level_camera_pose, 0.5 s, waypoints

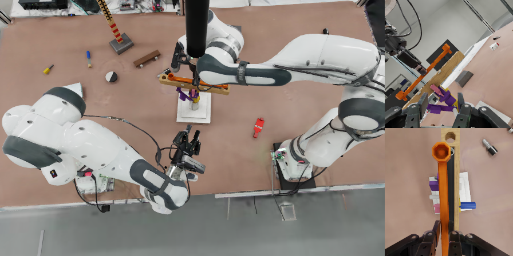R 20 826 464, 0 100 -1, 16 1 99, 14. L 2 886 260, 35 3 94, 66 70 -27, 48. Camera 1164, 0 96 29, 100 0 0
R505706366500600499516501599014 L501722315535503594566570473048

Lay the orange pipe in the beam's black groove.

R501707369500600501518499598000 L500722315535503594566570473047
